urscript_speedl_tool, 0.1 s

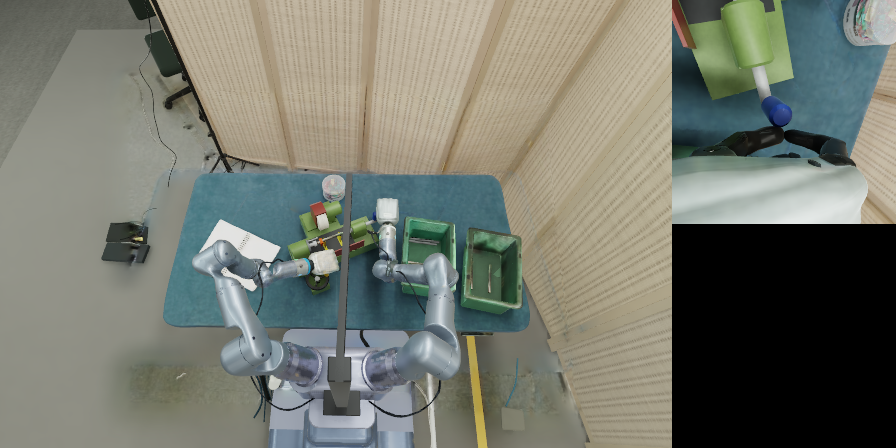R 152 1245 730, -6 94 34, -18 -34 92, 0, tips 2 108 95, -19 115 128, -26 79 87, -42 75 79, -59 69 78. L -61 1311 518, -6 100 7, 99 5 13, 17, tips 1 94 113, 21 114 143, 30 69 105, 44 68 91, 58 62 77. Camera 1407, -2 88 48, 100 2 0

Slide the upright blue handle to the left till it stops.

speedl(in_tool([0.044, -0.012, -0.003, 0.00, 0.00, 0.00]), a=5) # right
rq_move(255) # right
set_thumb([0.000, 0.000, 0.000]) # right
set_index([0.000, 0.000, 0.000]) # right
set_middle([0.000, 0.000, 0.000]) # right
set_ring([0.000, 0.000, 0.000]) # right
set_little([0.000, 0.000, 0.000]) # right
speedl(in_tool([0.000, 0.000, 0.000, 0.00, 0.00, 0.00]), a=5) # left
rq_move(243) # left
set_thumb([0.000, 0.000, 0.000]) # left
set_index([0.000, 0.000, 0.000]) # left
set_middle([0.000, 0.000, 0.000]) # left
set_ring([0.000, 0.000, 0.000]) # left
set_little([0.000, 0.000, 0.000]) # left
